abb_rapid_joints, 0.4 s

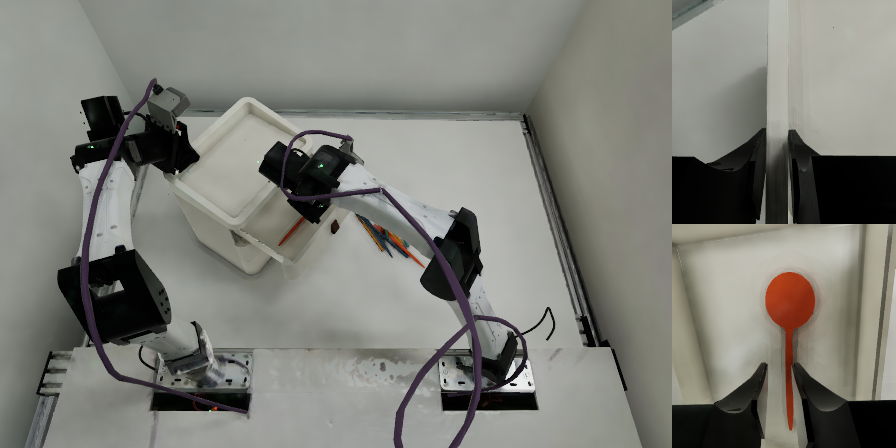R joints 59 125 128 -75 29 96, 304 85 198, 54 -5 -84, -57 -75 -32, 17. L joints 19 85 80 -40 43 34, 392 333 266, 71 -48 -52, -55 -83 2, 16. Camera -182 37 964, 50 -1 -87, 0 -100 2
T_ROB_R: MoveAbsJ [58.7,125.3,128.3,-75.5,29.1,95.5], vmax, fine, tool0;
T_ROB_R: g_MoveTo 17.2;
T_ROB_L: MoveAbsJ [19.1,85.5,79.9,-40.1,42.9,34.4], vmax, fine, tool0;
T_ROB_L: g_MoveTo 15.9;

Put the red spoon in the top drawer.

T_ROB_R: MoveAbsJ [58.2,113.6,119.9,-72.7,29.0,94.9], vmax, fine, tool0;
T_ROB_R: g_MoveTo 17.3;
T_ROB_L: g_MoveTo 0.0;
